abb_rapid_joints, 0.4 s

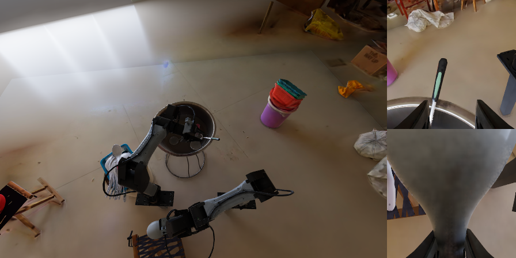R joints 114 83 57 -36 3 11, -132 91 487, -14 44 -89, 97 22 -4, 23. L joints -17 87 76 -52 68 70, 259 -16 652, -11 -94 -33, -97 17 -16, 39. Camera -133 8 1352, 52 2 -85, 3 -100 0
T_ROB_R: MoveAbsJ [113.9,83.4,56.7,-35.8,2.7,10.9], vmax, fine, tool0;
T_ROB_R: g_MoveTo 23.1;
T_ROB_L: MoveAbsJ [-17.5,86.7,76.3,-51.6,67.8,69.9], vmax, fine, tool0;
T_ROB_L: g_MoveTo 39.5;

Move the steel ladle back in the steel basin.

T_ROB_R: MoveAbsJ [117.5,100.5,65.2,-32.2,1.5,12.7], vmax, fine, tool0;
T_ROB_R: g_MoveTo 0.0;
T_ROB_L: MoveAbsJ [-19.2,91.1,82.5,-59.0,62.4,76.0], vmax, fine, tool0;
T_ROB_L: g_MoveTo 40.1;
